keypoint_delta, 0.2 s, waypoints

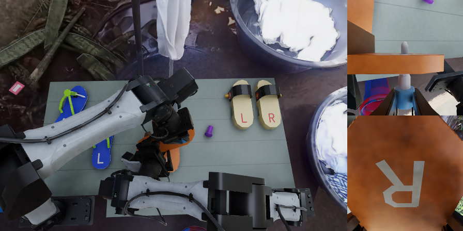R -23 673 130, 26 51 82, -41 -71 57, 70. L 42 616 134, 41 88 -24, 90 -34 28, 17. Camera 883, 2 95 31, 100 -2 0

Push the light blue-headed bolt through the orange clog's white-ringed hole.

R501501500483473520517531475 L499488488487506498517494507
